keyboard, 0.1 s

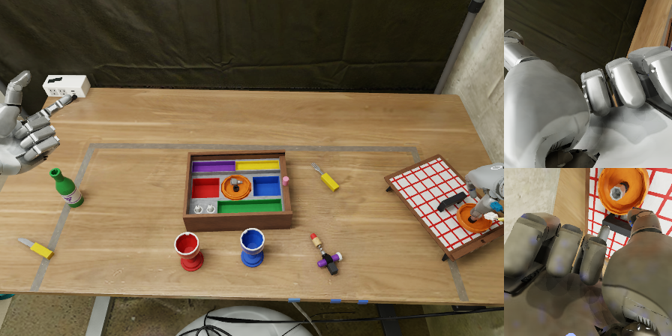R 522 741 445, 34 94 -3, -28 7 -96, 30, tips -64 -144 227, -60 -184 228, -31 -147 129, -10 -149 125, 9 -156 118. L -355 448 497, 75 -40 53, 15 88 45, 95, tips -64 112 217, -67 226 217, -20 149 122, 1 151 118, 20 157 110. Camera 889, 0 80 59, 100 0 0

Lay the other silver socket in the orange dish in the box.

R> d2 f1 z3
